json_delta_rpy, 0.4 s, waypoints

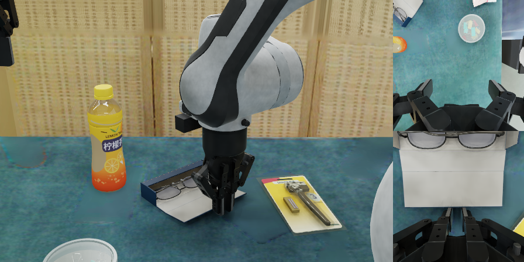R 528 -33 24, 0 -1 -100, 72 -70 1, 15. L 335 252 312, 1 0 -100, -100 2 -1, 85. Camera -167 -60 459, 91 10 -39, 11 -99 0

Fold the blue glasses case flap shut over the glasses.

{"right": {"position": {"x": -7.4, "y": 0.5, "z": 18.0}, "rotation": {"roll": 0.2, "pitch": 0.8, "yaw": -0.3}}}
